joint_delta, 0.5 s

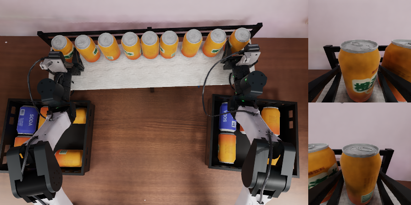R joints -7 138 87 51 -11 0, 656 -291 162, 100 8 0, 8 -100 0, 65. L joints 10 133 78 55 11 0, 624 335 163, 100 0 0, 0 -100 1, 76. Camera 297 -4 849, 19 2 -98, 1 -100 -1

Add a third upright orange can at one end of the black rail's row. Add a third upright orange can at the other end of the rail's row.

R500503500505500499515 L509449421526509501499
